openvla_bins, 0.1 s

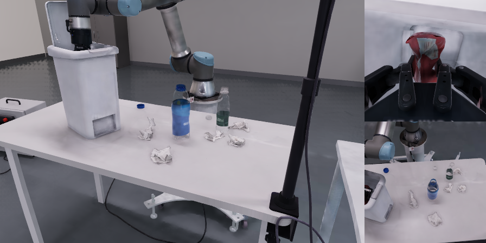R -375 -181 1043, -1 96 28, -79 -18 58, 34. Camera 484, 0 -92 -40

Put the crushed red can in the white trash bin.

128 130 129 128 128 128 43
